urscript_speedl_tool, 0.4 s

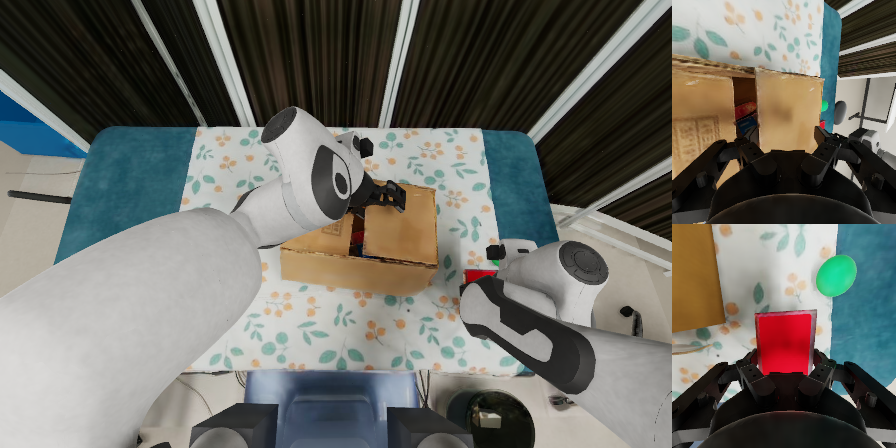R 356 771 120, 0 100 1, 100 0 -8, 81. L 105 644 286, 57 82 -5, 82 -57 -8, 85. Camera 850, 0 93 37, 100 -1 0

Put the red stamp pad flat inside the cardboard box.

speedl(in_tool([0.101, 0.104, -0.023, 0.00, 0.01, 0.03]), a=5) # right
rq_move(69) # right
speedl(in_tool([0.000, 0.000, 0.000, 0.00, 0.00, 0.00]), a=5) # left
rq_move(0) # left
